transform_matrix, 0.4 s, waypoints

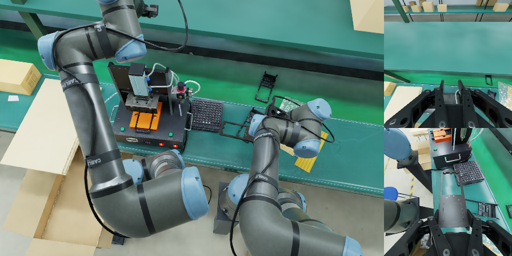R 251 -262 904, 8 50 -86, 98 -21 -4, 70. L 424 192 1321, 67 1 -74, 1 -100 0, 40. Camera -271 -56 1899, 47 6 -88, 13 -99 0
right matrix: 0.200 0.977 0.076 0.251 0.841 -0.211 0.498 -0.262 0.502 -0.036 -0.864 0.904; gripper: 0.070
left matrix: 0.745 0.005 0.667 0.424 0.002 -1.000 0.006 0.192 0.667 -0.003 -0.745 1.321; gripper: 0.040

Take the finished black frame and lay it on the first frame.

right matrix: 0.228 0.965 0.129 0.224 0.836 -0.261 0.482 -0.283 0.499 -0.002 -0.866 0.800; gripper: 0.030
left gripper: 0.041
